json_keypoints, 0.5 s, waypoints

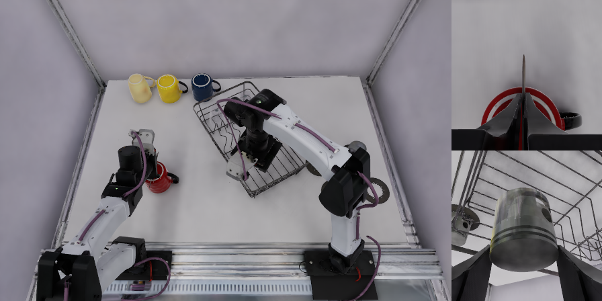R 288 -73 190, 0 -1 -100, 52 86 -1, 59. L 303 271 108, 85 -8 -53, -10 -100 0, 2. Camera -156 7 954, 51 3 -86, 0 -100 -3
{"right": {"points": [288.1, -71.5, 310.4, 267.7, -107.0, 190.8, 308.7, -39.3, 190.0]}, "left": {"points": [201.1, 281.5, 170.9, 301.5, 260.6, 107.7, 303.7, 282.1, 107.7]}}

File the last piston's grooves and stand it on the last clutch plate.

{"right": {"points": [287.6, -70.9, 310.7, 278.2, -89.1, 190.9, 298.1, -56.3, 190.5]}, "left": {"points": [199.7, 283.3, 167.0, 297.7, 252.4, 101.6, 302.1, 293.6, 101.9]}}
